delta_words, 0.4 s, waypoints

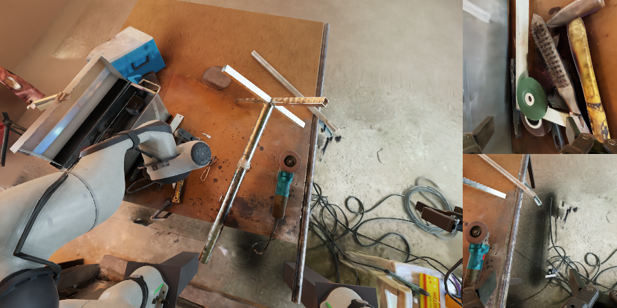R 494 522 38, 3 87 50, 99 4 -12, 88. L -292 803 267, -54 81 23, 73 59 -35, 87. Camera 934, -3 94 33, 100 3 0

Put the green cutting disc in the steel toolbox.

R right 0 L right 3 down 30 near 14 tipaway 3 tipleft 4 open 1
